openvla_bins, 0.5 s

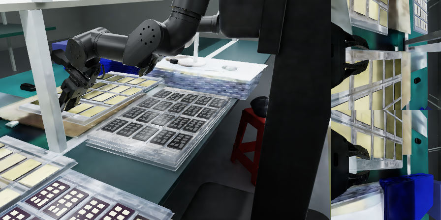R -121 -186 1561, -52 65 56, 46 -35 82, 42. L -386 8 1091, -52 65 56, 46 -34 82, 41. Camera 516, 0 -92 -39

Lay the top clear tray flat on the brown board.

122 164 147 128 128 127 0 122 164 147 128 128 127 0
